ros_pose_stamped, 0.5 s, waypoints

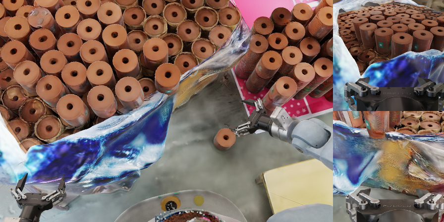R 376 -278 432, 54 47 -70, 65 -76 -1, 99. L 295 329 560, 78 -21 -59, -27 -96 -1, 104. Camera 116 13 1631, 25 -6 -97, -23 -97 0
right_pose: {position: {x: 0.3763, y: -0.2777, z: 0.4320}, orientation: {x: -0.864, y: -0.319, z: -0.364, w: 0.137}}
right_gripper: {position: 0.0992}
left_pose: {position: {x: 0.2950, y: 0.3286, z: 0.5601}, orientation: {x: 0.884, y: -0.123, z: 0.449, w: 0.054}}
left_gripper: {position: 0.1036}

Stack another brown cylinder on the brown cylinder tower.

right_pose: {position: {x: 0.4476, y: -0.2036, z: 0.5448}, orientation: {x: -0.782, y: -0.483, z: -0.335, w: 0.205}}
right_gripper: {position: 0.1004}
